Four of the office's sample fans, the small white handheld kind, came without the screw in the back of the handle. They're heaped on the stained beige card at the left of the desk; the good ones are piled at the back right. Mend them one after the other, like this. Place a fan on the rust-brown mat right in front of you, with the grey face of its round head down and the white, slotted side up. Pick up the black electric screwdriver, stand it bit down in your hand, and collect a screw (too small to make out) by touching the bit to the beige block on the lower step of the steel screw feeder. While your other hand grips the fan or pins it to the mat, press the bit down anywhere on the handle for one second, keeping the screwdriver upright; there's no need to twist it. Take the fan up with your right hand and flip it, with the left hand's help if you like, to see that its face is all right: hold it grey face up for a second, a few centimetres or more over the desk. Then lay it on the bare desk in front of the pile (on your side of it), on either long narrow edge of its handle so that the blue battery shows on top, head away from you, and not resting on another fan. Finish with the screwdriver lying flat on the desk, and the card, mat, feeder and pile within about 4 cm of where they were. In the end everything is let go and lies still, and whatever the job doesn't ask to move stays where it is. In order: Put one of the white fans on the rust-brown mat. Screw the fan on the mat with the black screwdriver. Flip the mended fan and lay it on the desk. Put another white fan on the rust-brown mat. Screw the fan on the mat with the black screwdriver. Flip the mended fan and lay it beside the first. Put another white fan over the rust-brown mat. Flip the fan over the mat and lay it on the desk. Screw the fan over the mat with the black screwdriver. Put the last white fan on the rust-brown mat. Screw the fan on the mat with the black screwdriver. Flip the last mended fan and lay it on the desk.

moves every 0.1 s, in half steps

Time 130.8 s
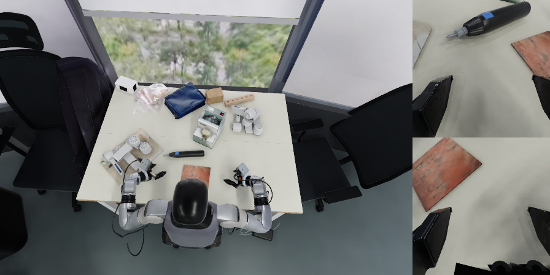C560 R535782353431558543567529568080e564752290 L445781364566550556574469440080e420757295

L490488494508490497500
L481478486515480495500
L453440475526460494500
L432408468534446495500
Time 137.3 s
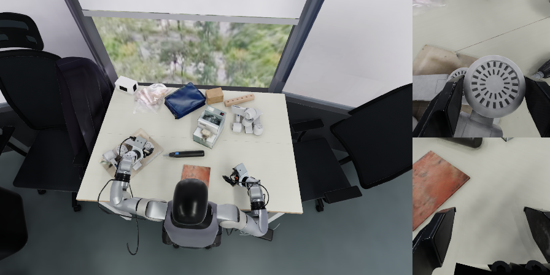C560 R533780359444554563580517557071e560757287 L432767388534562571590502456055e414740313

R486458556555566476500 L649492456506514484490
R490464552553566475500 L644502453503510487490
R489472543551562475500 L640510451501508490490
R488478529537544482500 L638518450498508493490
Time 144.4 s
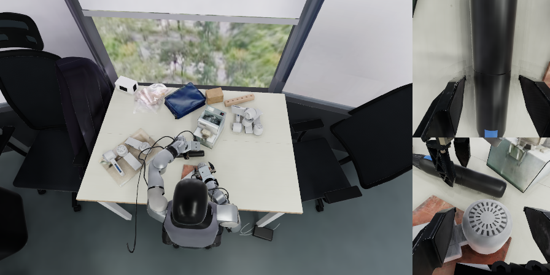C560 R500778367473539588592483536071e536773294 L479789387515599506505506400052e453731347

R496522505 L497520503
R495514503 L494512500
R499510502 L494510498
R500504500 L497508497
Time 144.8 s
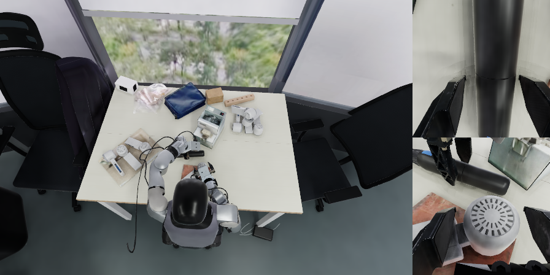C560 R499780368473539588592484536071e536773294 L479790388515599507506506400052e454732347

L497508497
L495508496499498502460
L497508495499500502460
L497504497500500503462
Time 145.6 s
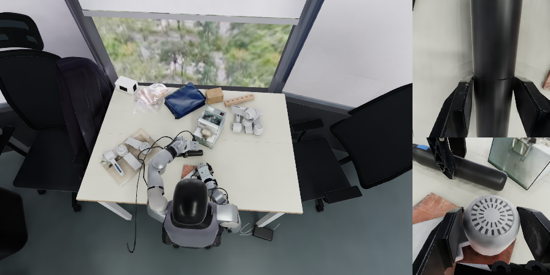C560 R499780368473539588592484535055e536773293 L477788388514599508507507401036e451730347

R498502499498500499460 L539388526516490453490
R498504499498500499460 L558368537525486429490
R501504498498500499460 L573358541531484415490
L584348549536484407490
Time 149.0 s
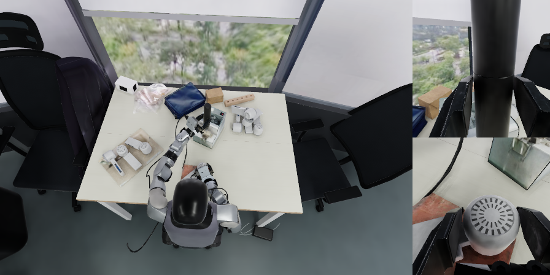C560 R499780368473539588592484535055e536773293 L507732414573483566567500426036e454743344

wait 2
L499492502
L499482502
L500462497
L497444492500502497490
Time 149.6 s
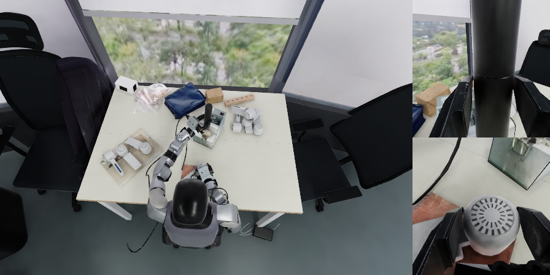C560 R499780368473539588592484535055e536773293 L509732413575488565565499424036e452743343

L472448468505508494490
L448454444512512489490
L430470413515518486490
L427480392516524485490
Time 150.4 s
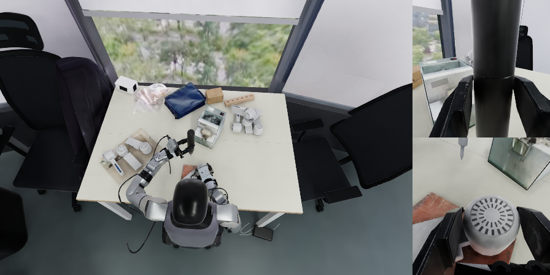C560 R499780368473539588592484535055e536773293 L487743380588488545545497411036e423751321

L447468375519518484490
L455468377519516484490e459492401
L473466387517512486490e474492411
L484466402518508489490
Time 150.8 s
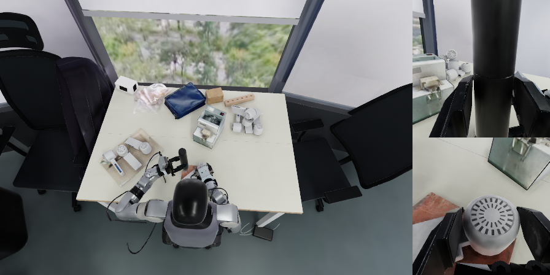C560 R499780368473539588592484535055e536773293 L480745358592482536535493407036e416751304

L497478434518504494490
L498494459517500496490
L497506485514496496490
L497518495510496498490
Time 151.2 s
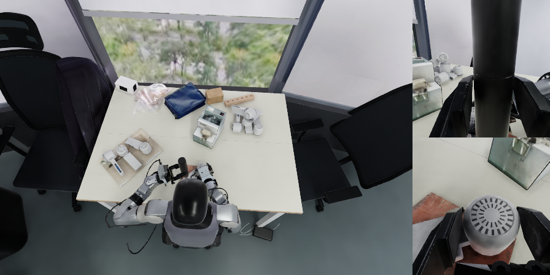C560 R499780368473539588592484535055e536773293 L481745350592479532532497405036e416751297

L493520502508496499490
L492518503507496501490
L492512503508496499490
L493510505507496498490
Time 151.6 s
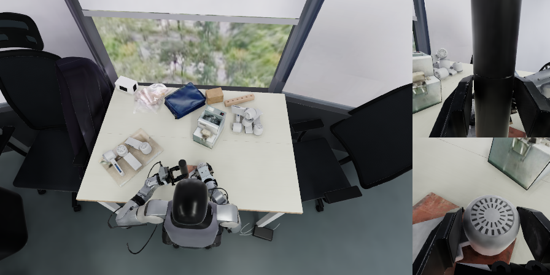C560 R499780368473539588592484535055e536773293 L481751350592479532532497405036e418754297

L493504505507496498490
L493506505504494501490
L493506505503494503490
L493506508503494503490
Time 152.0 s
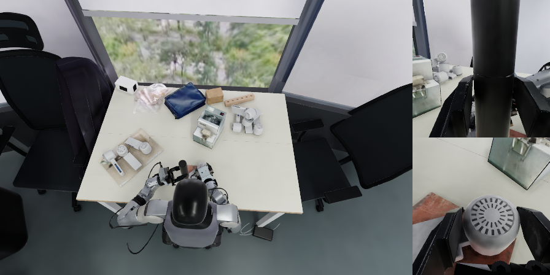C560 R499780368473539588592484535055e536773293 L481751349592476531532499405036e419755297

L493506508502494504490
L493506508502494504490
L492506506502494504490
L491506508502494504490
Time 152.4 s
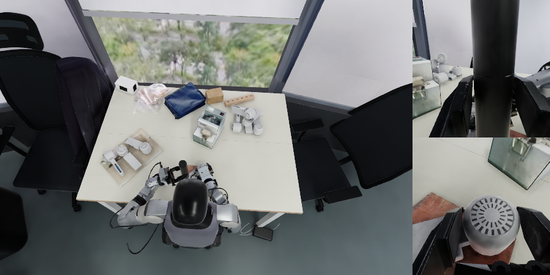C560 R499780368473539588592484535055e536773293 L481751349592476531531499405036e419755297

L491506508500494503490
L492506509499494504490
L492506509499494504490
L492506509499494504490
L492504509499494504490
L492504509499494504490
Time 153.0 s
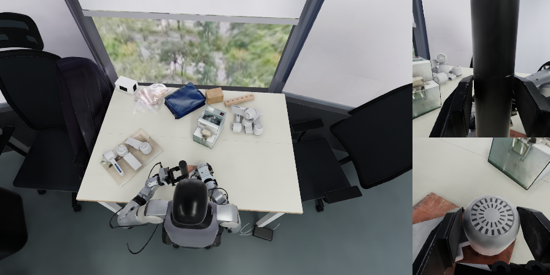C560 R499780368473539588592484535055e536773293 L481751349592476530531500405036e419755297

L492504509500494503490
L492504509500494503490
L492504509500494503490
L493504508500494503490
L492490509500494503490
L491478511500494506490
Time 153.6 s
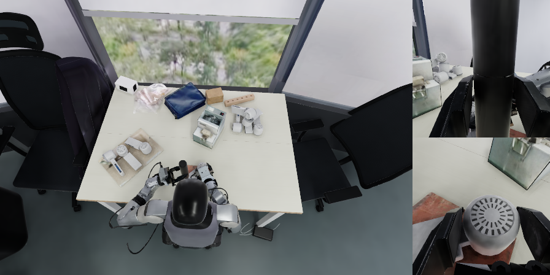C560 R499780368473539588592484535055e536773293 L481751349592477531532500405036e418755297

L481468531500500521490
L471456549502508534490
R502488501 L469472576501514551490
R504474501 L467502596498516564490
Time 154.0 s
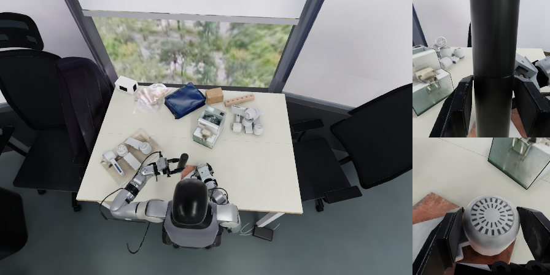C560 R499780367473541587592483536055e536772294 L478748359597506524524509403036e414744308

R513444509512498492490 L475548608491510574490
R518414518527498487490 L484582605485508582490
R525384535557496470490 L493610597484504592490
R532374546578496456490 L496620594484500595490
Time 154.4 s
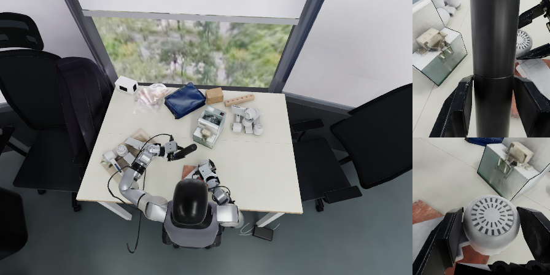C560 R504771370477532592587464534055e541770299 L478761377583554515510511401036e422738329

R536378547588494438490 L496616581489496596490
R530382545590492432490 L494604574493494594490
R533400539585492423490 L487578560499492584490
R532410533581490419490 L486558554504490575490
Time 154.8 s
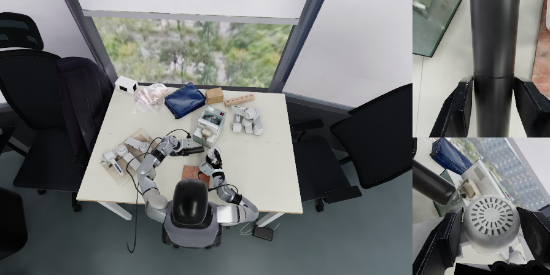C560 R513757378479499598556418511055e555760305 L481781387543590510505509401036e440736343

R530426526574488414490 L482540540505490555490
R530436520571488411490 L488528532507494538490
R529448515570498410490 L488518524507496519490
R531456511570506410490 L496508520508498507490
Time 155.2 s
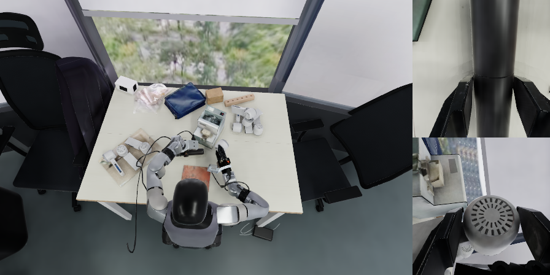C560 R520752382469479593504402479055e563750307 L479789390521597511507509401036e449736345

R530460508570516410490 L500496518508500499490
R534464506571524408490 L505490512507502498490
R534464503574524408490 L507486514507504498490
R536464502575520407490 L508484512507504498490
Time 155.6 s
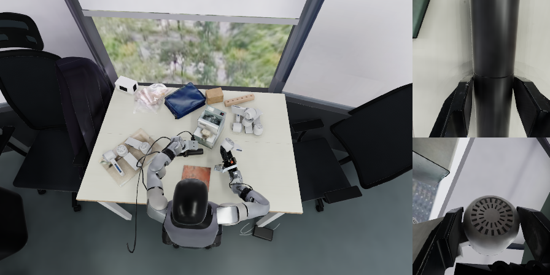C560 R528750382465464587450429450055e564748308 L478790390521597511508510401036e450737345

R530460502571512408490 L507484514507504498490
R530460502566510411490 L507484514507502498490
R524460502557506425490 L506484511
R521460503549504437490 L503488508
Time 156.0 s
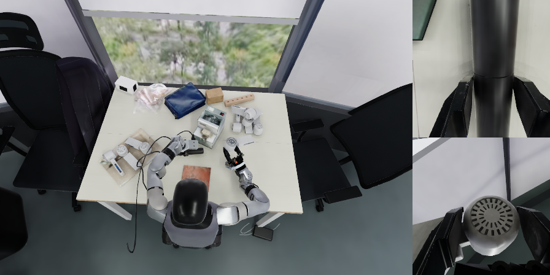C560 R532747382449458575425480438055e564747310 L479789391522597513507512401036e450736345

R515464505534502458490 L503490505
R510468506522500474490 L502494504
R508472507513500488490 L500496503
R506472508510500495490
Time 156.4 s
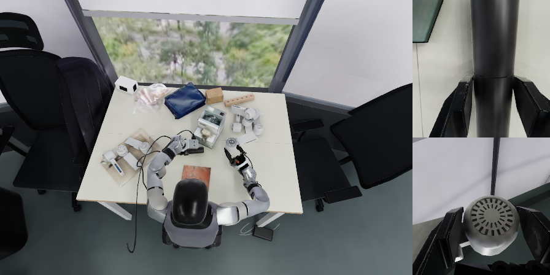C560 R533746382443459571423496436055e564746311 L479788392522597514507513401036e450736345

R505472507510502498490
R506472508510502498490
R506472508510502498490
R505478507
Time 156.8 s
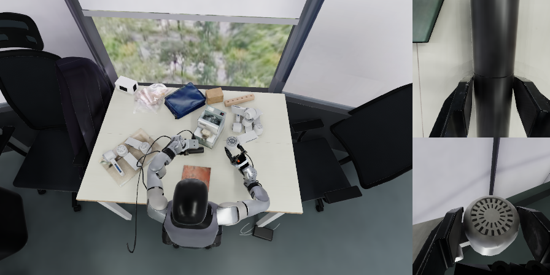C560 R534744382443457570423499437055e564746311 L479788392522597514507513401036e450736346

R502488504
R500494503
hold
hold
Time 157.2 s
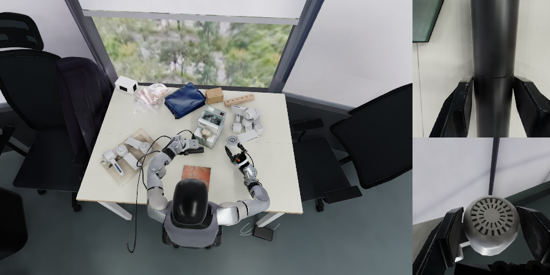C560 R534743383443457570423500437055e564746312 L479788392522597514507513401036e450736346

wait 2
L501504498
L501508498
L500514500
L501518498
L501518496499502502520
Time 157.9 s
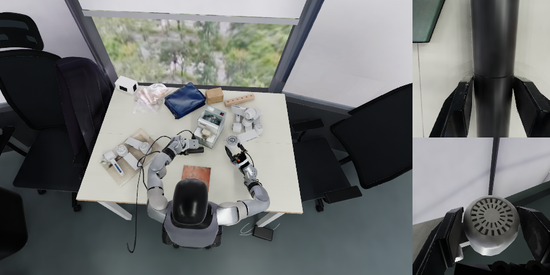C560 R534742383443456570423500437055e564746312 L479789392522596515507514401037e451736345

L500514494499502502520
L498504493499500502517
L495496490
R507506504495504503490 L484472488498496496500
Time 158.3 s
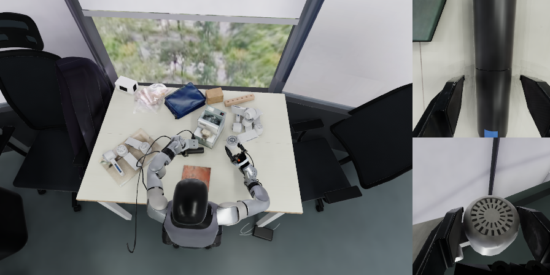C560 R534742383443457570423500437055e564745311 L478788393522596516507515401055e448736345

R516512506488508505490 L478452486499494492500
R547532519466526518490 L459450486508478478500
R572552530447542528490 L448460484514462462500
R589570540431552541490 L428474483521442455500
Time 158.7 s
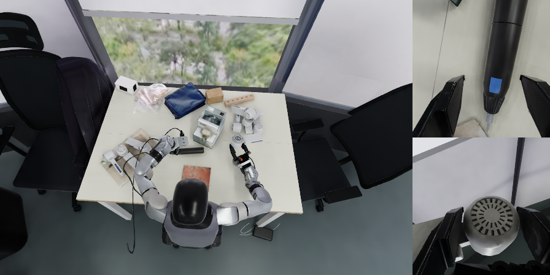C560 R543748387461468586414479453055e566743309 L466780392529591529527522406055e434735339

R595576543424556545490 L429478481526434451500
R599580541420558547490 L426482479527424457510
R596578538420558547490 L423480479528420461510
R592572532423558547490 L422480475526416467506
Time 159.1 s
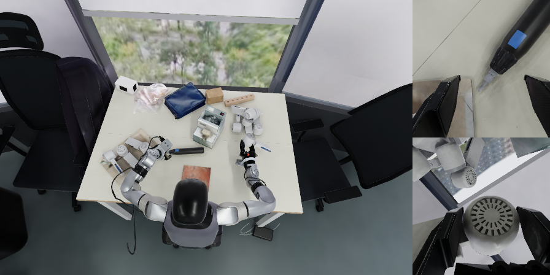C560 R558759393495502600415448497055e568738308 L452780389529579554567524429064e421742326

R588574523421560546490 L413482472523412470500
R587574509421562543490 L411484471524410473500e519584429
R586570498422566541490 L408488466521410476500e539588439
R575568480426570539490 L402490460517408483500
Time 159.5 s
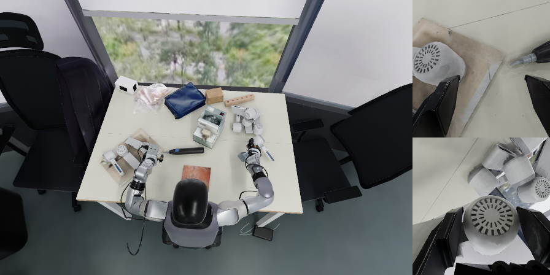C560 R574772397527553580444441558055e565734317 L435777384501565576598514487065e425758313

R573566468430572535490 L399496455513406488500
R565556456440570527490 L407502449508410488500
R557550446448568521490 L412504445505412491500
R546538447461554514490 L424498450502420494500
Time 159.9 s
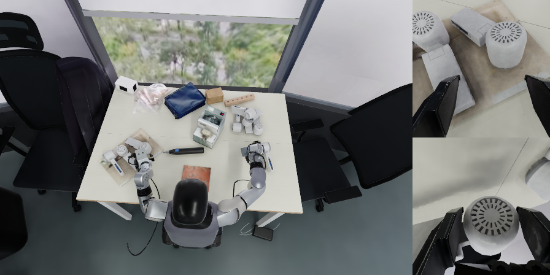C560 R583780391541580543484460590055e558735327 L420775378464560571590503543065e438768312

R535526456472542511490 L433496455498428496500e545510521
R524514473483524504490 L445496460494442500500e527502518
R513508485492512501490 L470502471494458498500
R508504491496504499490 L492506482496478499500
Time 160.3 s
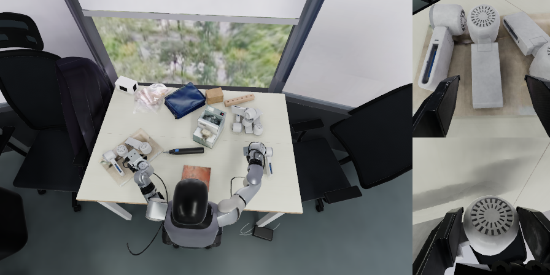C560 R586783387543585530499468595055e554735331 L410773373442561554569502572065e444768317

R504500495 L499508489496492499500
R504500495 L504508493
R504500495 L508508497e492502488
R503500497 L511510499496506502500e492504488
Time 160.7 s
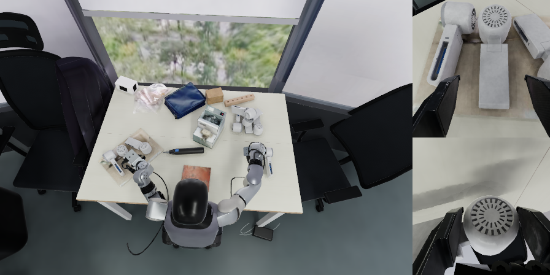C560 R586783387543585529499468595055e554735331 L408773371439562550565502576065e445768318

L514508502497508500500
L513506500497506500500
L507504498
L504502498
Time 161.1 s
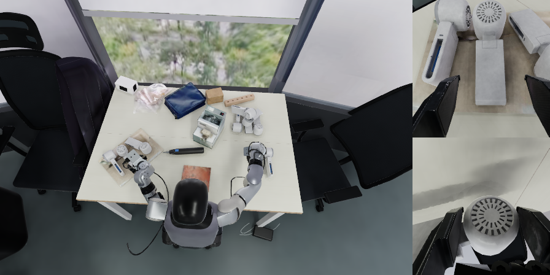C560 R586783387544585529499469595055e554735331 L410774371441562551567503574065e445768317

hold
hold
hold
hold
R500506500 L492514506
